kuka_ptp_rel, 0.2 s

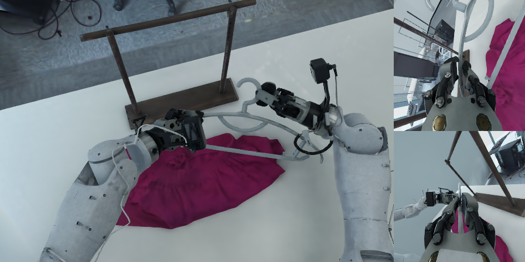R joints -61 -76 109 -70 -6 -44 67, 553 -244 257, 63 76 13, 63 -41 -66, 6. L joints 34 -80 -34 -57 103 -27 16, 569 -98 188, 39 -86 -32, -73 -7 -69, 9. Camera 237 5 918, 37 -12 -92, -30 -95 0

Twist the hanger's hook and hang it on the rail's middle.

R: PTP_REL {A1 4.69, A2 1.83, A3 -1.80, A4 10.04, A5 8.29, A6 -5.74, A7 5.67}
R: GRIP(0.0)
L: PTP_REL {A1 0.05, A2 0.01, A3 0.00, A4 -0.17, A5 0.02, A6 0.03, A7 -0.41}
L: GRIP(0.0)
